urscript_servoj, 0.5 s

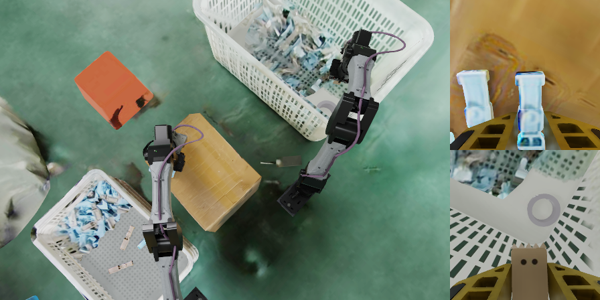R joints -64 111 90 -56 -1 -3, 188 -684 383, 11 -19 -97, -87 -50 0, 25. L joints -40 154 144 -73 3 21, 407 -45 300, 6 -13 -99, -88 -47 1, 19. Camera 82 20 1506, 18 -18 -97, -71 -70 0
servoj([-1.1112, 1.9390, 1.5701, -0.9758, -0.0166, -0.0567]) # right
rq_move(188) # right
servoj([-0.7019, 2.6895, 2.5214, -1.2706, 0.0578, 0.3733]) # left
rq_move(205) # left

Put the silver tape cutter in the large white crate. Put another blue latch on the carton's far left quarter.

servoj([-1.1110, 1.9395, 1.5700, -0.9755, -0.0047, -0.0560]) # right
rq_move(255) # right
servoj([-0.7002, 2.6983, 2.5480, -1.2800, 0.0631, 0.3715]) # left
rq_move(255) # left
